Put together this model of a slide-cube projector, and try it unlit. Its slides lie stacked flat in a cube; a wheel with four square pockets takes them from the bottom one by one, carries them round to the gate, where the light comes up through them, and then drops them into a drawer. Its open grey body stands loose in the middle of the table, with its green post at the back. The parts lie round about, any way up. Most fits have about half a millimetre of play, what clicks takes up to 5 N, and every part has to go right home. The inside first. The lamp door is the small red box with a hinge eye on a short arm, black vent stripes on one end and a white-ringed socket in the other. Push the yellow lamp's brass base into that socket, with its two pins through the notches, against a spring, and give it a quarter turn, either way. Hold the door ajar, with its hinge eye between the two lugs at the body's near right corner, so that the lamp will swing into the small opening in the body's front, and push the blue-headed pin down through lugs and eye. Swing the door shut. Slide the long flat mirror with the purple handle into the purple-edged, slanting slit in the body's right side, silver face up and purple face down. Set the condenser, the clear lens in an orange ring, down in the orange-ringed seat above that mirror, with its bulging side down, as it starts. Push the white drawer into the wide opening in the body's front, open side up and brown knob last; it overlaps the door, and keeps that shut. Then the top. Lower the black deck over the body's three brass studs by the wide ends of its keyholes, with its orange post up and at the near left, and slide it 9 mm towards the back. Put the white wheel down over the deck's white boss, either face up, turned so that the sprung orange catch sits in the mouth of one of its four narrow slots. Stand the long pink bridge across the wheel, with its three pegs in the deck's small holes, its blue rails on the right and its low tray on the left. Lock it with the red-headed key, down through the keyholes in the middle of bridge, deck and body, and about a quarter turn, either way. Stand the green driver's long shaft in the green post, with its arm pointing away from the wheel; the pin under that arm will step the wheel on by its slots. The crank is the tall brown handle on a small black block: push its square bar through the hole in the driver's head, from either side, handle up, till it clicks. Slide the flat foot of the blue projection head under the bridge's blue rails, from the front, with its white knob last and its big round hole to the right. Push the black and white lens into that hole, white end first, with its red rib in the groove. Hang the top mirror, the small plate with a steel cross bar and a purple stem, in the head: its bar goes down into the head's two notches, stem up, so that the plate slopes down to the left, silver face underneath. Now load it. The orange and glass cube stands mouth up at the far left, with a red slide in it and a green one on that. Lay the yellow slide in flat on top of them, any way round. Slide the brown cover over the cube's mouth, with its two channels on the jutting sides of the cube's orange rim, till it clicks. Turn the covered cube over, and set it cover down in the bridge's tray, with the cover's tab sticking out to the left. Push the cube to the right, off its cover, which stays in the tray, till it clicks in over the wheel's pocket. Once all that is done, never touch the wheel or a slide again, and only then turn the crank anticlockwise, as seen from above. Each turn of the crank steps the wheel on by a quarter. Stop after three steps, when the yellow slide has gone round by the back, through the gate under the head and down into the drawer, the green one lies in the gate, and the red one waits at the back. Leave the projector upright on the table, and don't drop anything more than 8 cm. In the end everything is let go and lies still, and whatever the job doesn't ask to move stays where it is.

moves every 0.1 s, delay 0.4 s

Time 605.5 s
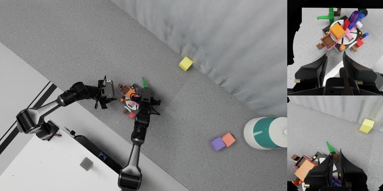C581 R513846316512565575599500484013 L469848308556582509516500401040

R504499512
R502500511
R500500510
R498500509
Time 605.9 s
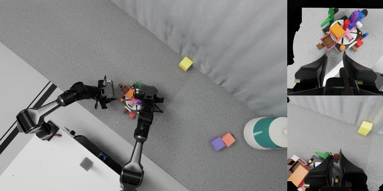C581 R517846320512565575599499485013 L469848308556582509516500401040

R496500508
R495500508
R492499509
R491499509
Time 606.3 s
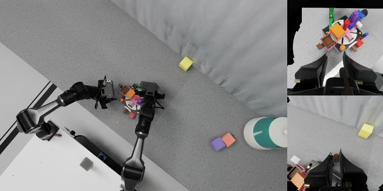C581 R517846324512565575599500485013 L469848308556582509516500401040

R490499508
R489499507
R488499507
R487499507
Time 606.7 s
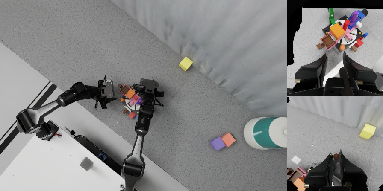C581 R516846327511565575599501484013 L469848308556582509516500401040

R489500505
R489499504
R488499504
R490500503
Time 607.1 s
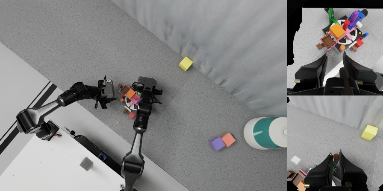C581 R514846329512566574599500484013 L469848308556582509516500401040

R489499502
R490500502
R489500500
R489500499
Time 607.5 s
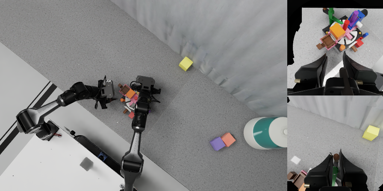C581 R512846329512566574599500484013 L469848308556582509516500401040

R491500499
R493500499
R495500499
R496500499
